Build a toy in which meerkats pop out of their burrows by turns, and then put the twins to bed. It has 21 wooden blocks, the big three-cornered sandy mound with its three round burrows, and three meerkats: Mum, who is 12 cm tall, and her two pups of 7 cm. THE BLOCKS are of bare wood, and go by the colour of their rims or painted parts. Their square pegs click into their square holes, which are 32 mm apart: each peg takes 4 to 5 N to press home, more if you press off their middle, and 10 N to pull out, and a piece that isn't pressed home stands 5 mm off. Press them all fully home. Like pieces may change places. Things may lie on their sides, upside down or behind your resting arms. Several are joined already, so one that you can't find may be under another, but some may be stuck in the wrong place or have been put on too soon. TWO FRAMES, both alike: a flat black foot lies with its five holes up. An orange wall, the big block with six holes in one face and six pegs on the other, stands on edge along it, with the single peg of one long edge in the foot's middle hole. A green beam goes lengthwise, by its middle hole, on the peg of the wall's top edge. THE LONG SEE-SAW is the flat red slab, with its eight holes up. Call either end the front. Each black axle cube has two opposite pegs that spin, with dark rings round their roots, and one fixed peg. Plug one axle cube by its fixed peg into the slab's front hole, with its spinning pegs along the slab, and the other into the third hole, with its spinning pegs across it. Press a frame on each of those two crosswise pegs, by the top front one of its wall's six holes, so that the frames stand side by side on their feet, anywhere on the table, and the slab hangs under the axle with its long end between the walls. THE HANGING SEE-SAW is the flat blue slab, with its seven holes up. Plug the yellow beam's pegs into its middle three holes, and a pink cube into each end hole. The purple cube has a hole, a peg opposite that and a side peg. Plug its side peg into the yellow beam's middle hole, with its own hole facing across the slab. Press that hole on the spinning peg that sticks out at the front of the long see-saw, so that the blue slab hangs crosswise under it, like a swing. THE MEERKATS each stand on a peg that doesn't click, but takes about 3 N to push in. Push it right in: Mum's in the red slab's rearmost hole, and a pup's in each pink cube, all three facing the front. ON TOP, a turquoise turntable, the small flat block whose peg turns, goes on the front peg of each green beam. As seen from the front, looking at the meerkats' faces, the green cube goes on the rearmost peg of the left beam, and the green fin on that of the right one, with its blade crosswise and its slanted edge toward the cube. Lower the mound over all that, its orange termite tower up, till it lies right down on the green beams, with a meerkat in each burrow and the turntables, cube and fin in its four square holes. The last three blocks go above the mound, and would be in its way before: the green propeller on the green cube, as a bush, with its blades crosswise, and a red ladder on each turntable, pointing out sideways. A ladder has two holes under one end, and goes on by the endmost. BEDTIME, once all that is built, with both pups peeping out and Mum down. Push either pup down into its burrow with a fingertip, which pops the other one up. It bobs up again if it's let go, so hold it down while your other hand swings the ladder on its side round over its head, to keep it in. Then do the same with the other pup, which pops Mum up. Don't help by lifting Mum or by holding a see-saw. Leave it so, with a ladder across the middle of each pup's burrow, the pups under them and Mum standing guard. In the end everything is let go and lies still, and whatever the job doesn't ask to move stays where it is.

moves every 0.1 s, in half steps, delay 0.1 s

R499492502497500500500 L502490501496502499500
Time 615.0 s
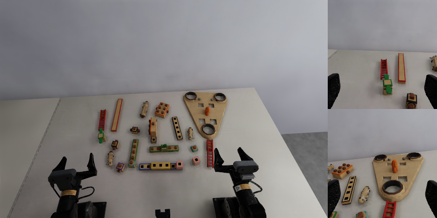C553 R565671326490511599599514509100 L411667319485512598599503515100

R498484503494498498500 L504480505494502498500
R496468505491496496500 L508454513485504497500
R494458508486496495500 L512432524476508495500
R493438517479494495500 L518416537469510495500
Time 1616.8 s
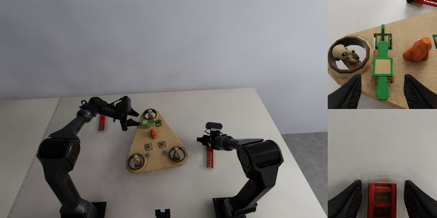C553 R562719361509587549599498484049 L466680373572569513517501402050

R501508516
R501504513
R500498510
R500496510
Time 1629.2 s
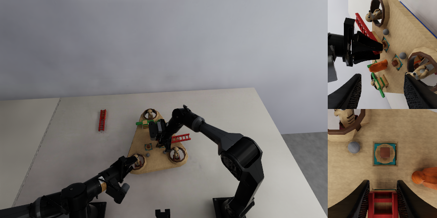C553 R491689344454588492482499598031 L468668313560550563458586471050

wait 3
R503502502498502499490
R503504502497502498490
R503506502
R503506502
R502506501
R502508501
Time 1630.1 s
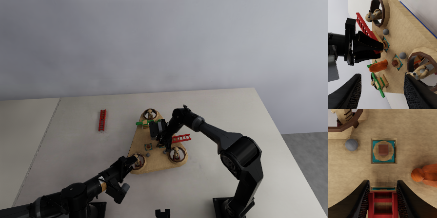C553 R492690344454589492483500599031 L468668313560550563458586471050

R502508501
R502506501
hold
hold
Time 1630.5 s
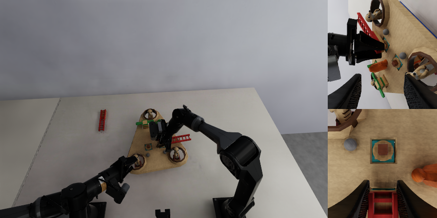C553 R492691344455589492483501599031 L468668313560550563458586471050

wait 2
R507512497496500495490
R511522495496500492490
R516532492495498489490
R521542488493496485490
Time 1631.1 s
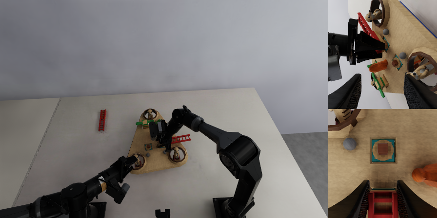C553 R492691344455589491483501599031 L468668313560550563458586471050

R524546488493496485490
R525546486493496485490
R525540486493496485490
R524540488493496485490
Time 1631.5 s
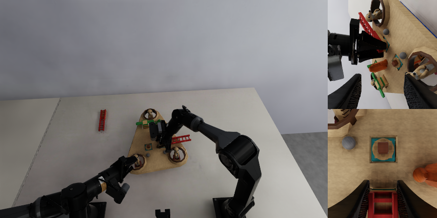C553 R492692344455589491483502599031 L468668313560550563458586471050

R510520493496500492490
R498500499500502500490
hold
R501504498
R501504498
R501504498
R501504498
R501504498
R501504498
R501504498
R503504500
R503504500
R503504500
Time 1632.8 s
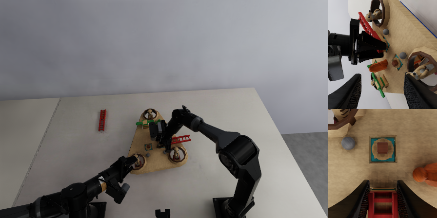C553 R492692344455589491484502599031 L468668313560550563458586471050

R503504500
R503504500
R507510497500498497490
R510516493500496493490
R518530488497494488490
R528546485494492484490
R529550484493492483490
R533554482490492483490
R533552482490494483490
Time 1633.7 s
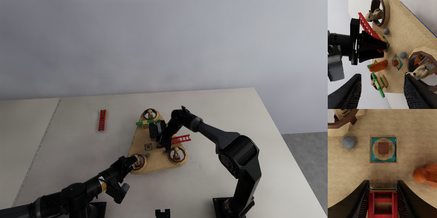C553 R492692344456590491483501598031 L468668313560550563458586471050

R532552483492494484490
R513524492495498494490
R496496502499502504490
hold
R501506498
R501506498
R501506498
R501506498
R501506498
R502506497
R501506498
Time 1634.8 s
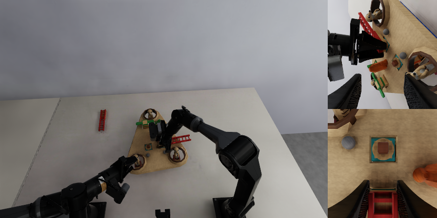C553 R492692344456589492483501599031 L468668313560550563458586471050

R501506498
R501506498
R501506498
R501506498
R502506497
R501504498
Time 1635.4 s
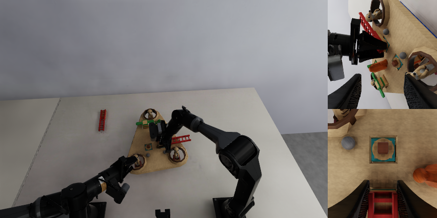C553 R492692344456589492483501599031 L468668313560550563458586471050

R501504498
R501504498
R501504498
R501504498
R501504498498500499520
R501504498500500497520
R501504498500500497516
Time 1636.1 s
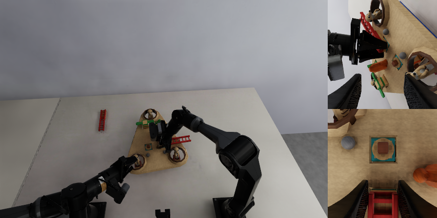C553 R492693344456589491483502599041 L468668313560550563458586471050

R499492502
R498486503
R496486502
R496486502
R496486502
R498486503
R498486503
R498486503
R498486503
R498486503
R498486503
R498486503
R498488503
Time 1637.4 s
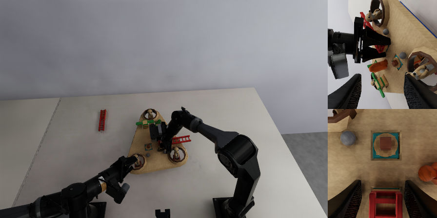C553 R493695344457590490483503599050 L468668313560550563458586471050

R496488502
R496488502
R496488502
R494488501
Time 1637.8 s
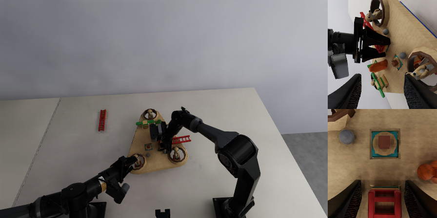C553 R493695344458590491484503599050 L468668313560550563458586471050

R498476503502500504500 L502496511494492498500
R502464504501500506500 L504490522491484496500
R511446505 L505484538484474491500
R521436505 L507482552480466490500
R528426513504502505500 L504484562475462490500
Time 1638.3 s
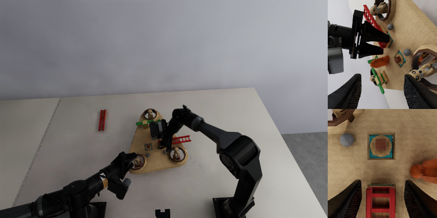C553 R493690345456590492484501599050 L468666317556551566464586464050

R532420521508506506500 L503486564475460490500
R523440516506504505500 L500492544483472493500
R522440524508508506500 L499498539485476494500
R525434528511510505500 L498500540485474494500
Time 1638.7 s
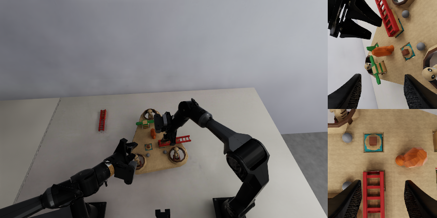C553 R497680349454589497487496599050 L469664326546555569477583450050

R530422537514514508500 L499498546483470493500
R521440525513510507500 L498498533487478493500
R524440525513512507500 L497500535487478493500
R529436525514512508500 L495504541486476492500
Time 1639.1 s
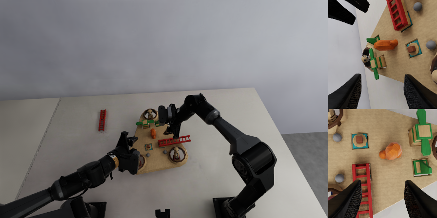C553 R501671354451587507493489599050 L469664332539559571486580442050

R533424533516516509500 L497500549484472491500
R534422532517516510500 L494502560481466489500
R533424526517516507500 L490504569481462486500
R522448514511510505500 L484508577479458485500
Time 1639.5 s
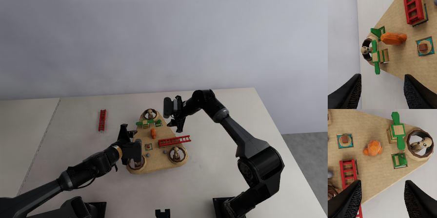C553 R506660359449584519502480598050 L468663340531562572500576435050

R511470505505504504500 L481512578478458482500
R506486499 L477514580478458482500
R504490498 L474518580478458482500
R502492497 L472520581480458480500
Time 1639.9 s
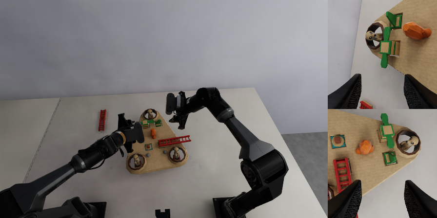C553 R508656361449583523506476597050 L465665352522566571519569430050

R500490497 L468522578481458482500
R500490497 L479518554486470485500
R500492497 L475520551488470486500
R501492496 L470522559486468485500
